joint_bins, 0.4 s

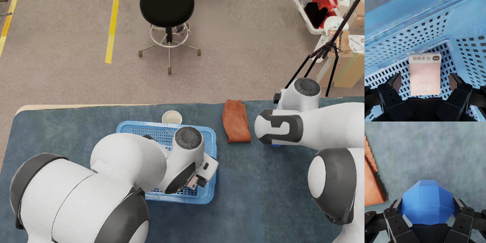R joints -14 20 7 -134 -5 154 -38, 513 -298 57, 0 0 -100, -16 -99 0, 68. L joints -17 14 -13 -149 9 162 35, 369 19 44, -1 -1 -100, -88 48 0, 74. Camera 42 30 1137, 44 1 -90, 0 -100 -1

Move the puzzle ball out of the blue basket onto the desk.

129 133 127 129 127 132 129 86 125 134 132 129 133 133 124 222
